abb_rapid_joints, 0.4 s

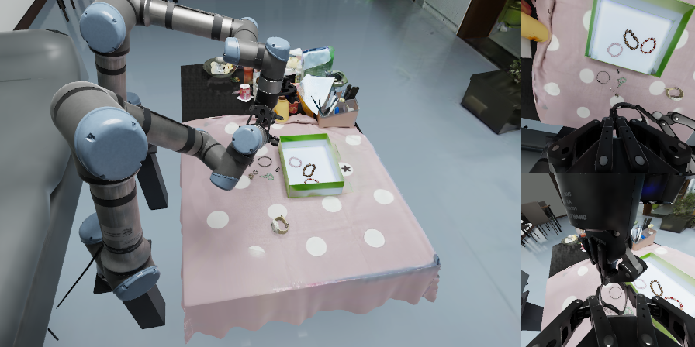R joints -58 -100 -126 1 120 -15, 495 7 219, 26 75 -61, 88 -44 -16, 54. L joints -103 -104 -88 -87 88 -25, 496 42 217, -17 0 -98, 20 -98 -4, 4. Camera 337 -904 996, 12 68 -72, 99 -17 0
T_ROB_R: MoveAbsJ [-58.4,-100.0,-125.9,1.2,120.1,-14.6], vmax, fine, tool0;
T_ROB_R: g_MoveTo 54.2;
T_ROB_L: MoveAbsJ [-102.6,-104.4,-88.1,-87.4,87.9,-24.6], vmax, fine, tool0;
T_ROB_L: g_MoveTo 3.9;

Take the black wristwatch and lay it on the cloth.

T_ROB_R: MoveAbsJ [-58.3,-100.0,-125.9,1.3,120.1,-14.6], vmax, fine, tool0;
T_ROB_R: g_MoveTo 38.0;
T_ROB_L: MoveAbsJ [-102.6,-104.5,-85.9,-89.6,87.9,-24.6], vmax, fine, tool0;
T_ROB_L: g_MoveTo 21.5;
